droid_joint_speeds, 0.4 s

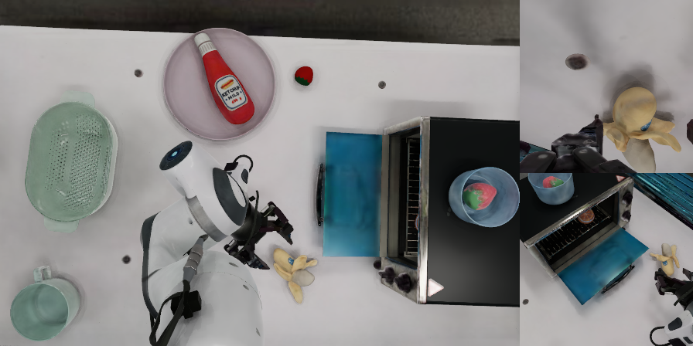R joints 9 32 1 -124 -27 112 -14, 348 -49 54, -50 -51 -71, 72 -70 -1, 69. Camera 499 29 1055, 4 -3 -100, 2 -100 3

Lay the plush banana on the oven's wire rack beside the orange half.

[-0.06, 0.13, -0.03, -0.04, -0.01, 0.15, 0.07, 0.18]
